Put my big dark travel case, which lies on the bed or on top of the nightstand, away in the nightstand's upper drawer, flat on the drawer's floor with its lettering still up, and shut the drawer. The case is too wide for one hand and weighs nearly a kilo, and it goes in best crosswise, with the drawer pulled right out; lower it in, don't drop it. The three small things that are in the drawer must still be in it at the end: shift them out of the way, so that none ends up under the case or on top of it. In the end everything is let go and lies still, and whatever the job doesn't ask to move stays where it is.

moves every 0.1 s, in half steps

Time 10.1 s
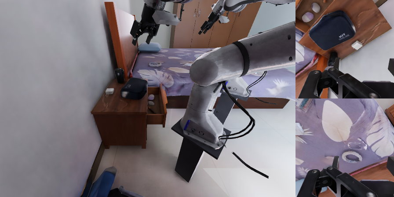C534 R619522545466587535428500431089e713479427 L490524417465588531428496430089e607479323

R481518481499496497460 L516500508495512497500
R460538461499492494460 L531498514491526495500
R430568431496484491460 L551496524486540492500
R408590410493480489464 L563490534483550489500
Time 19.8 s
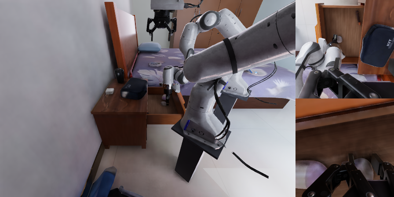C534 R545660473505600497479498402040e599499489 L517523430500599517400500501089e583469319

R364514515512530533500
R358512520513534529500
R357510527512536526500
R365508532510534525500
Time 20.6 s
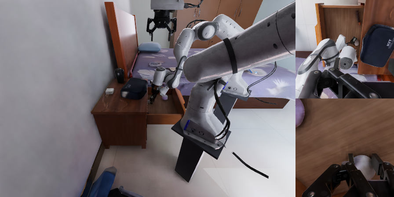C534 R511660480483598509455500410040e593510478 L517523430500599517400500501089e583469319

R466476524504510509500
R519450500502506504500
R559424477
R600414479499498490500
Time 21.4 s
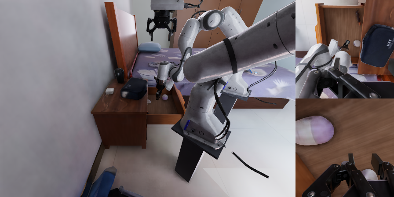C534 R525650482491599508460504409040e599496481 L517523430500599517400500501089e583469319

R722448574481462446500
R681466560483468455500
R639486546487474464500
R578524534491482476500
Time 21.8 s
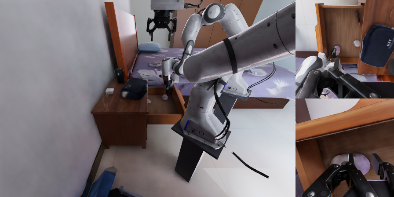C534 R553648496516599501477505403040e608489497 L517523430500599517400500501089e583469319

R537556528493488484500
R516570512494492494500
R507576507497496501500
R469554509502496515500
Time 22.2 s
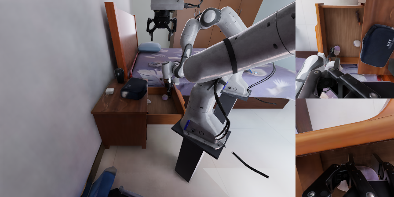C534 R556657497519598499479503402040e605494499 L517523430500599517400500501089e583469319

R431530513508494529500
R395516522515494537500
R377514528518496539500
R367514528517496534500
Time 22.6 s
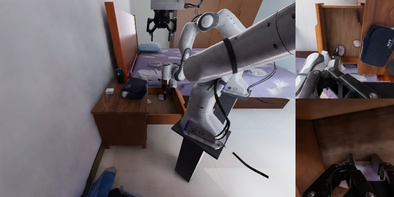C534 R542660500502600504481504402040e601500496 L517523430500599517400500501089e583469319

R362516530515496528500
R359512523512498526500
R358506520511498528500
R371506514508498526500
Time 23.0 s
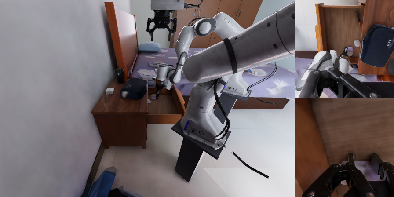C534 R522661502488599509482506402040e597507491 L517523430500599517400500501089e583469319

R384506513507498523500
R401502512506498520500
R411496511506500518500
R461476506504500512500
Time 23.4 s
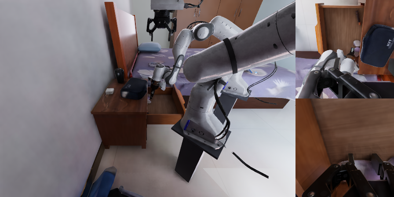C534 R509660503479597510483507402040e595512490 L517523430500599517400500501089e583469319

R509458501503502507500
R554444493
R587434485
R578440487
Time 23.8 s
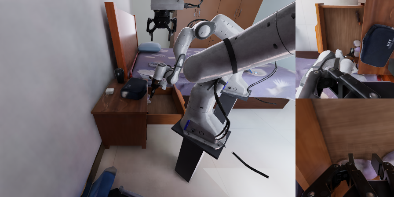C534 R510656502476596511482506402040e595509488 L517523430500599517400500501089e583469319

R563450490
R543464496
R531474500
R524480503
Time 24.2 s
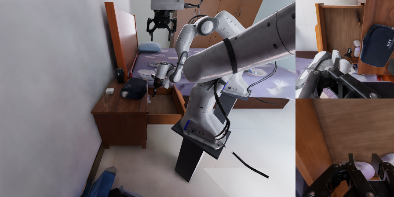C534 R514653500476597511482507402040e597503486 L517523430500599517400500501089e583469319

R520482503
R518482502
R515484502
R512488500
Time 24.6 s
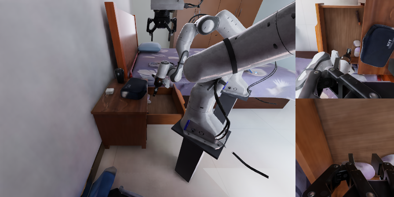C534 R516652501477597511482507402040e597502486 L517523430500599517400500501089e583469319

R507492500
R506494499
R503496499
R503496499
R502496501
R502496501
R502496501
R502496501
R502496501
R502496501
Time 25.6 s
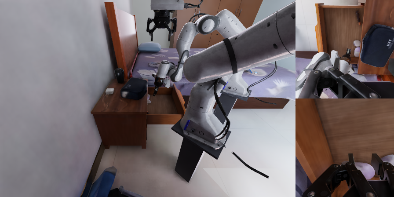C534 R516651501477597512481507402040e598501486 L517523430500599517400500501089e583469319

R503496499
hold
hold
hold
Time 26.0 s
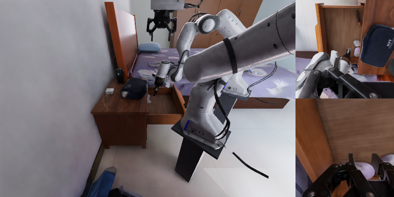C534 R517651501477597512481507402040e598500486 L517523430500599517400500501089e583469319

hold
hold
R506478499498494496500 L500500500500500500487
R512454496495490492500 L500500500500500500487
R521416492492482483500 L500500500500500500489
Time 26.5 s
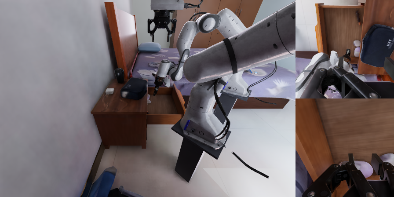C534 R517648500477597510483507402040e600498487 L517523430500599517400500501077e583469319

R530386493487474475500
R523364498487464475535
R518356502488458478535
R498364503490452482532 L484524499500502500500
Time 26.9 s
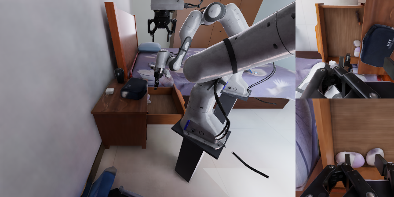C534 R518632500486599505497504400052e608487497 L517523430500599517400500501076e583469319

R483378501491446488523 L467548501499504502500
R462388500492440490515 L435584502499508502500
R443392505491436495506 L409612503496510502500
R431398509493434496500 L394630505493510503500
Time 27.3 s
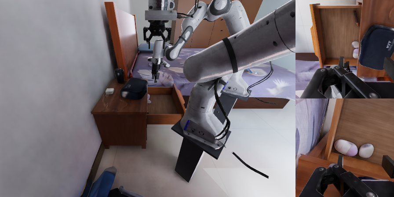C534 R514612502491600501529504405076e616480500 L510534430501598518400500504076e580467321

R423402514492432497500 L386638505491512504500
R421416514491432499500 L384640506491512504500
R419426513489432498500 L382640505490512505500
R415448511487432499500 L380642504488512504500
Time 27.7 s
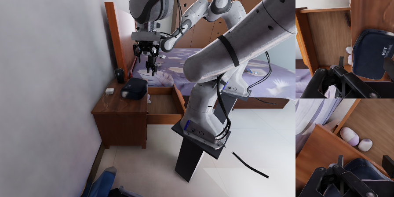C534 R505598505492600501560505420076e617481502 L496554430501599516400500508076e571459332

R411464511487432499500 L380642504488514504500
R408480511484432499500 L379642503488514504500
R409488514486432500500 L378642507488514504500
R410494517486436500500 L380638511489514503500
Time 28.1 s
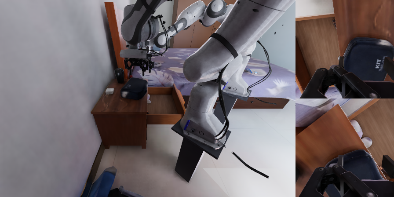C534 R496593507494600497583503445076e612487505 L482574429501599513401499514076e559453351

R411496518488438500500 L379636512489512503500
R421500517490446501500 L391618513488512504500
R429502515490454501500 L402602510490510505500
R448504512490470501500 L428568510490508505500
